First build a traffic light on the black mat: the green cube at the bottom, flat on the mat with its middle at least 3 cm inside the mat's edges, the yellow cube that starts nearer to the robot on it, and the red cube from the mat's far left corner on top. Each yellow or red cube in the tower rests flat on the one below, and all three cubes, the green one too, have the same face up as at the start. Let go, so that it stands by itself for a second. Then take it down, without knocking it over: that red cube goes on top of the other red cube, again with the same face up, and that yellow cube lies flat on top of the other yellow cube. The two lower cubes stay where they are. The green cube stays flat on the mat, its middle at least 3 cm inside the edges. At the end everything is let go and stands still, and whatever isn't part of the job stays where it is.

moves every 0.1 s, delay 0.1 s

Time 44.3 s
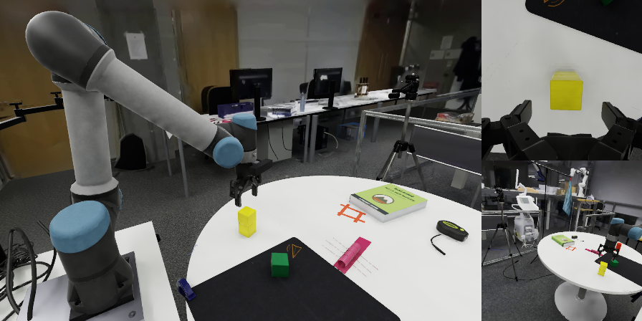C522 R500619430500600500435500424085

hold
hold
hold
hold
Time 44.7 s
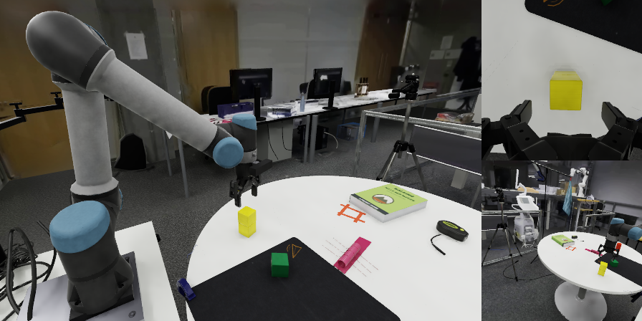C522 R500619430500600500435500424085

hold
hold
hold
hold
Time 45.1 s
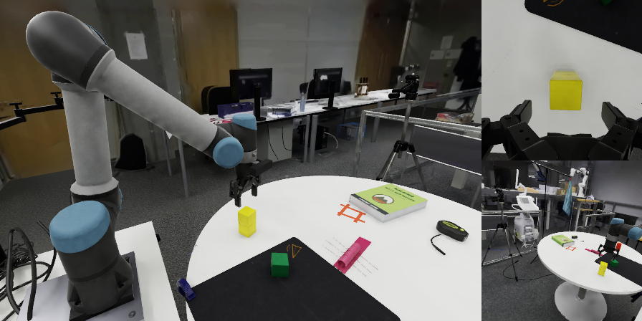C522 R500619430500600500435500424085

hold
hold
hold
hold
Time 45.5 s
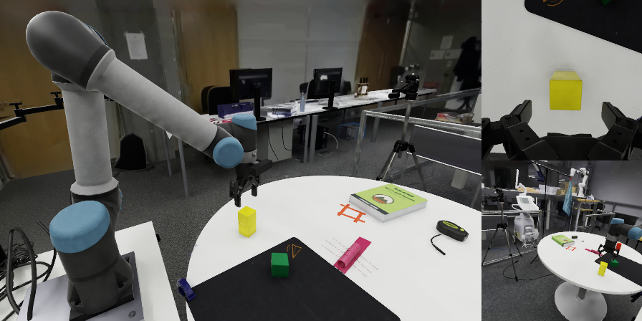C522 R500619430500600500435500424085

done
